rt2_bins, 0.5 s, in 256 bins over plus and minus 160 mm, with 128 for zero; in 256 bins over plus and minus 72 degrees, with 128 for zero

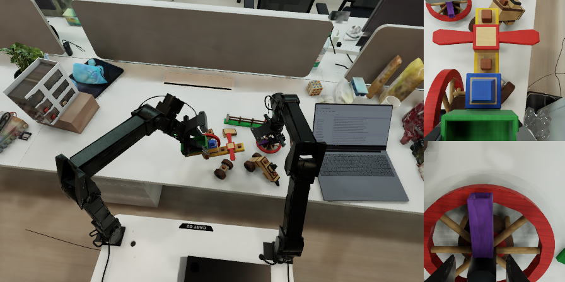R 447 -275 49, -2 0 -100, 92 40 -1, 41. L 310 12 198, 4 -73 -68, -98 -16 11, 52. Camera -101 -41 888, 52 3 -85, 9 -100 2

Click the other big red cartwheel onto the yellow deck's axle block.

0 127 128 123 128 128 128 148 128 128 128 128 128 128 226
